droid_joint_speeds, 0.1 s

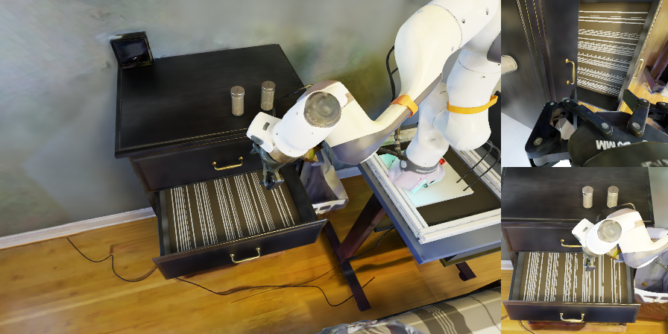R joints -4 8 16 -109 -32 121 21, 634 33 16, 21 -38 -90, -6 91 -40, 88. Camera 785 508 658, -16 -59 -79, -97 24 2

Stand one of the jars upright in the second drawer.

[-0.24, -0.08, -0.18, 0.35, 0.67, -0.33, -0.76, 0.00]
